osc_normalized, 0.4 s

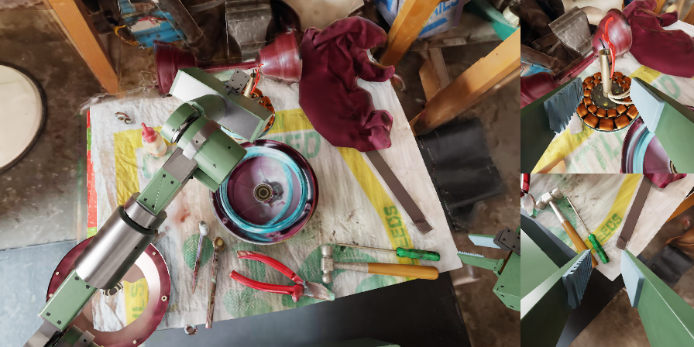R 337 -323 129, 30 31 -90, 71 -70 0, 33. L 670 42 132, 59 -32 -75, -58 -80 -12, 56. Camera 287 72 743, 34 -7 -94, -11 -99 4

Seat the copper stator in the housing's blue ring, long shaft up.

[0.000, 0.000, 0.000, 0.000, 0.000, 0.000, 0.22, 0.048, -0.017, -0.120, 0.000, 0.000, 0.000, -0.28]
